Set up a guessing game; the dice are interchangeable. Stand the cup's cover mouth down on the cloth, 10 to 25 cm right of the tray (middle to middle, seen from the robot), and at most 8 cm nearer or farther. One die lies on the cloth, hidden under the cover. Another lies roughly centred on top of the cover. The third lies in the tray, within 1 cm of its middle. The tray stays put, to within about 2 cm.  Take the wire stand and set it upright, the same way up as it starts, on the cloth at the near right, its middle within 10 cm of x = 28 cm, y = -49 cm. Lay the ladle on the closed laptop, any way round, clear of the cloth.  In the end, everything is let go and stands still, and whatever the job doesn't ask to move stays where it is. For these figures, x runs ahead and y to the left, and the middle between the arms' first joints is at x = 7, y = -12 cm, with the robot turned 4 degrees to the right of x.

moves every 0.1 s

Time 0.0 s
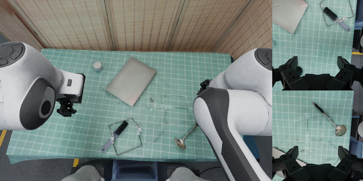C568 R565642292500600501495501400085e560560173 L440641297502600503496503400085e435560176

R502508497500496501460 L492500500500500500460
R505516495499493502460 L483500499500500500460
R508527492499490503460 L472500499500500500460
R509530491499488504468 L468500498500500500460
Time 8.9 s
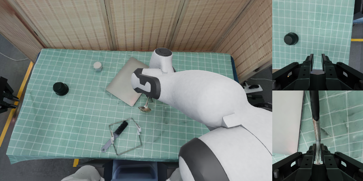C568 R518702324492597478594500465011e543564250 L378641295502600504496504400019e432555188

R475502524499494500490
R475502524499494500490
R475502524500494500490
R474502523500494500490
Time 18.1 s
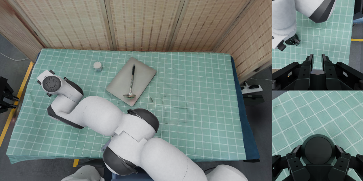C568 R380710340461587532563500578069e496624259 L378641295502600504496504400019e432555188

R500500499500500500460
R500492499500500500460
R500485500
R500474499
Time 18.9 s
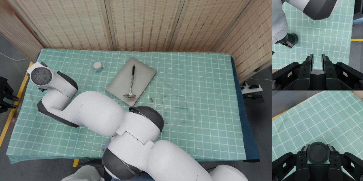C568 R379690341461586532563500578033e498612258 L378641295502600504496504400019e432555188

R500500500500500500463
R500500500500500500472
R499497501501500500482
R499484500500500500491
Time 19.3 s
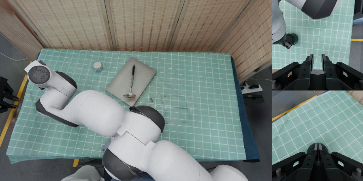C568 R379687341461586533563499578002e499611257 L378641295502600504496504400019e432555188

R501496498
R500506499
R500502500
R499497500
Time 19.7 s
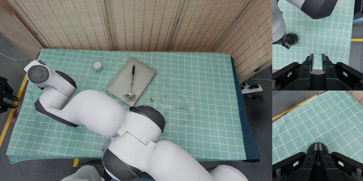C568 R380688341461586532563499578002e499610257 L378641295502600504496504400019e432555188

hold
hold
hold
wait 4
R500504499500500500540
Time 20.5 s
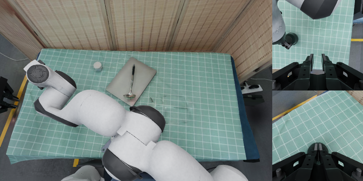C568 R379687341461586532563499578004e499610257 L378641295502600504496504400019e432555188

R501509499500500500540
R501512499500500500540
R501511500500500500540
R501510500499500500540
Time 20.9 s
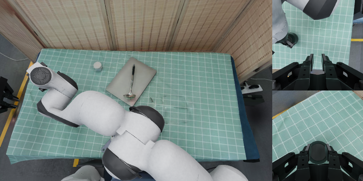C568 R380692340461587531563500578036e498612258 L378641295502600504496504400019e432555188

R500509500499500500540
R500510500500500500540
R500510500500500500536
R500515500500500500527
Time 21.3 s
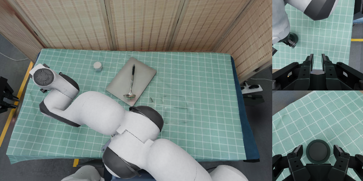C568 R380696340462587531563500578066e498614258 L378641295502600504496504400019e432555188

R500520500500500500519
R499527500501500500510
R499529501
R499522501
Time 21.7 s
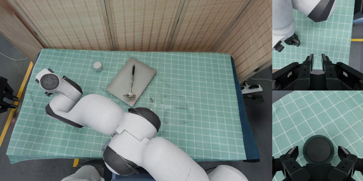C568 R380707340462587530563500578085e497621259 L378641295502600504496504400019e432555188

R499514501
R499504501
hold
R500499501500500500460
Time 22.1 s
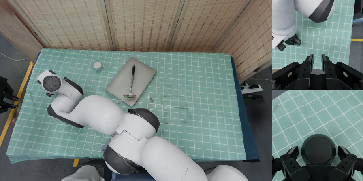C568 R380710340461587531563500578083e497625259 L378641295502600504496504400019e432555188

R501499500500500500460
R501500500500500500460
R501500499500500500460
R500501499500500500460
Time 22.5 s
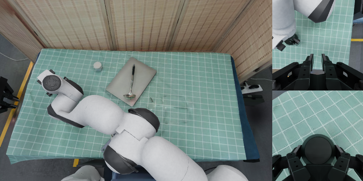C568 R380710340461587530563501578068e497624259 L378641295502600504496504400019e432555188

R500500499500500500460
R500495499500500500460
R501490499
R501485500
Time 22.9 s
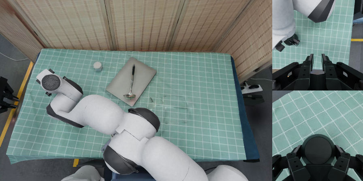C568 R380708340461587531563501578068e497623259 L378641295502600504496504400019e432555188

R502484500
R501478499
R501471498
R501464499
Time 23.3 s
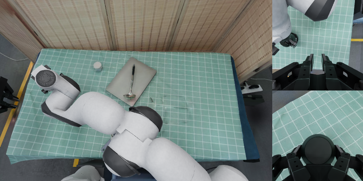C568 R380697340461587531563501578068e498616259 L378641295502600504496504400019e432555188

R502464499
R502474499
R502483499
R501494499
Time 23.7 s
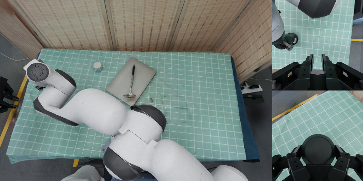C568 R380687340461587530563501578068e499610258 L378641295502600504496504400019e432555188

R501499500
hold
hold
hold
hold
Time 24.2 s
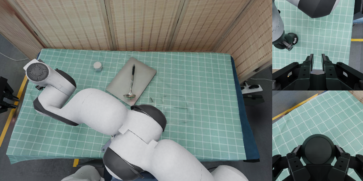C568 R380687340461587530563501578068e500608258 L378641295502600504496504400019e432555189

R510499497 L500508505499496500500
R518499494 L500516510499491500500
R529499491 L500526517500488500500
R532500490 L501529519500486500500
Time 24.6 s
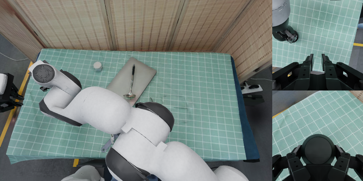C568 R388686338461587530563501578068e504599257 L378649299502600503510503401019e431553196

R534501489 L500530518500485500500
R534500488 L500529518500485500500
R534500488 L500529518500484500500
R534500489 L500529518500484500500
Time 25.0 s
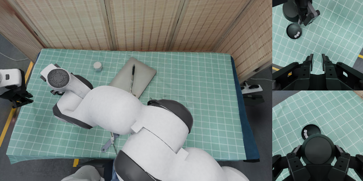C568 R400686334461587530563501578068e510588255 L378660306502600502531502405019e429552207

R534500490 L500529519500485500500
R534500490 L500529519500485500500
R534499489 L500529518499485500500
R534499489 L500529519499485500500
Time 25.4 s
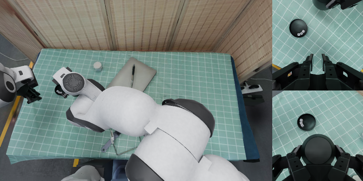C568 R415686329461587530563501578068e518578253 L378674314501600501554501416019e427552223

R534499489 L499529519500485500500
R534500490 L499529519500485500500
R534500490 L500530518500485500500
R533500490 L500529519500485500500
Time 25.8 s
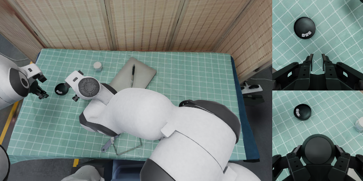C568 R429686325461587530563501578068e526571250 L378686321500600500572500431019e426556238

R533499489 L500529520500485500500
R533499490 L500529519500485500500
R534499490 L500529519500485500500
R534499490 L500530518500484500500
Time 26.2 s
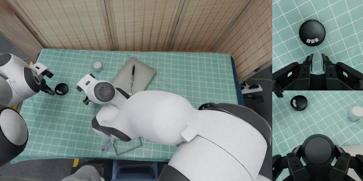C568 R442686321461587530563501578068e533566247 L378699329500600500586500449019e425561251

R534499489 L499524515500487500500
R531500490 L499518513500491500500
R520500495 L500508507500495500500
R516500496 L500503503
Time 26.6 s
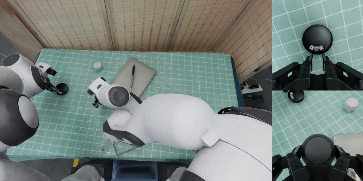C568 R453686318461587530562501578068e539562245 L378705333500600499591500459019e425566259

R514499496
R518499495
R515499496
R509500497
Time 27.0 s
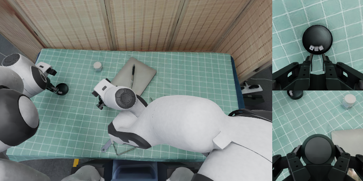C568 R458686316461587530562501578068e542561244 L378705333500600499591500459019e425566259

R508500498
R507499499
R508499498
R508499499
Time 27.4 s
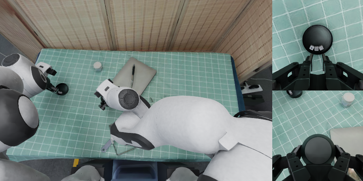C568 R461686315461587530562501578068e544560243 L378705333500600499591500460019e425566259

R508500498
R507500499
R504500499
hold
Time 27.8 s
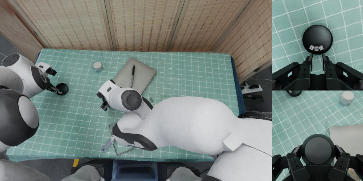C568 R463686314461587530562501578068e545560243 L378705333500600499591500460019e425566259

hold
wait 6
L505503504500505500500
L510507509500510500500
L515512514500513500500
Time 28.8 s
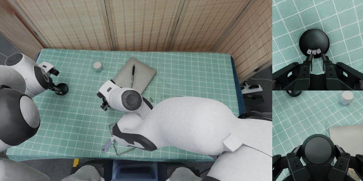C568 R463686314461587531563501578068e545559243 L380706334500600500588500453019e425566259

L514515516500514500500
L508514511500508500500
L502513505
L498512501
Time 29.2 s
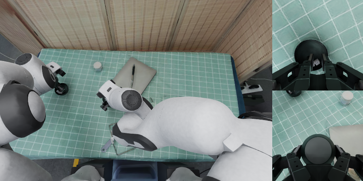C568 R463686314461587531563501578068e545559243 L385712338500600500582500442019e425570264

L499512501
L497507499
L495502495
L494499493
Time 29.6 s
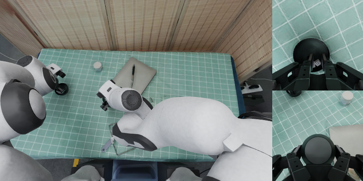C568 R463686314461587531563501578068e545559243 L383715337500600500582500442019e424571265

L495500493
L497500497
L499500499
L500500500500500500481
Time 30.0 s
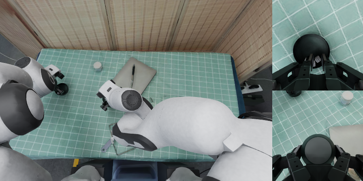C568 R463686314461587531563501578068e545559243 L382715336500600500582500442017e423571265

L500500500500500500481
L500500500500500500484
L500500500500500500487
L500495500500500500487
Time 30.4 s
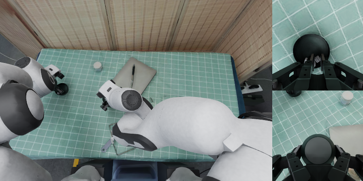C568 R463686314461587531563501578068e545559243 L382714336500600500582500442013e423570264

L500490500500500500487
L500481499
L500476498
L500480499
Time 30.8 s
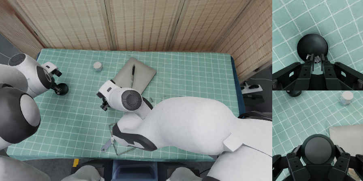C568 R463686314461587531563501578068e545559243 L382707336501600501581500442013e424567260

L500487499
L499497499
hold
hold
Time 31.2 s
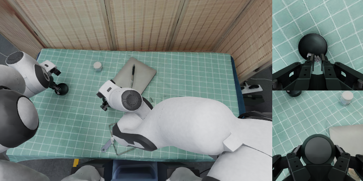C568 R463686314461587531563501578068e545559243 L382705336501600501581500442013e425566259

hold
hold
hold
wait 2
L509500501
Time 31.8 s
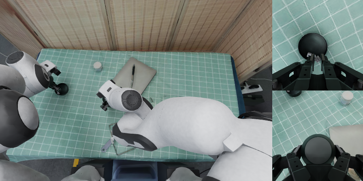C568 R463686314461587531563501578068e545559243 L382705336500600500582500442013e425566259

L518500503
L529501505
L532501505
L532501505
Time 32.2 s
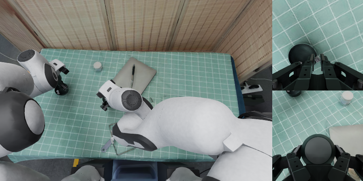C568 R463686314461587531563501578068e545559243 L394705338501600500581499442013e429565258

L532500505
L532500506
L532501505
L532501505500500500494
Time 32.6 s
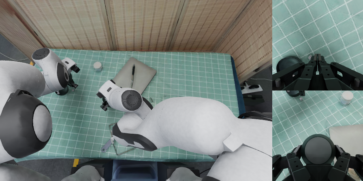C568 R463686314461587531563501578068e545559243 L406705340500600500581499442001e432565258

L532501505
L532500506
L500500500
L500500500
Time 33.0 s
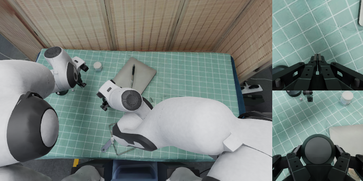C568 R463686314461587531563501578068e545559243 L416705341500600499582499442001e436564258

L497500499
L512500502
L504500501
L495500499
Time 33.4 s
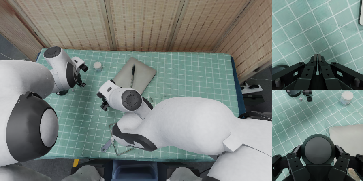C568 R463686314461587531563501578068e545559243 L417705342500600499582499442001e436564258

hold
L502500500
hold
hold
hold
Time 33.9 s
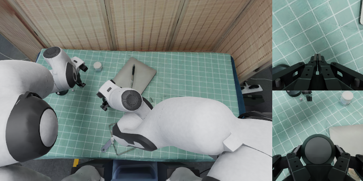C568 R463686314461587531563501578068e545559243 L417705342500600499582499442001e435564258

L494501499500506500525
L488501498500512500525
L482501497500515500522
L482501497500516500514
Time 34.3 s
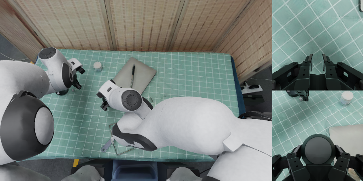C568 R463686314461587531563501578068e545559243 L411705340500600499570499428023e433564258

L483501498500516500505
L483502498500517500500
L482502498500517500500
L483502498500515500500
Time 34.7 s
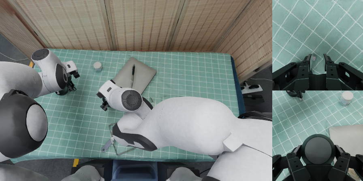C568 R463686314461587531563501578068e545559243 L404706339500600499550499413026e430565258

L490501500500509500500
L492501500500508499500
L492502500500510499500
L489502498500509500500
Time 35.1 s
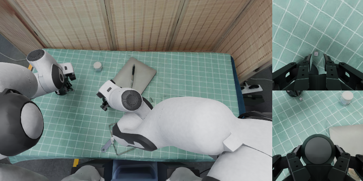C568 R463686314461587531563501578068e545559243 L400706338500600499538499407026e428565258

L492501499500506500500
L496501500500506500500
L494501500500507500500
L491501500500507500500
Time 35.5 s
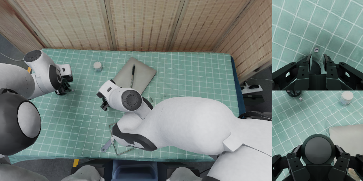C568 R463686314461587531563501578068e545559243 L398706338500600499530499405026e427565258

L493501500500506500500
L497501500
hold
hold
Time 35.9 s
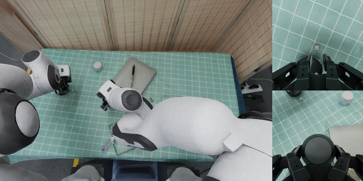C568 R463686314461587531563501578068e545559243 L396706338500600499525499403026e426565258

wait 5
L503506502
L507511503500501500500
L509516504
L508516503501501500500
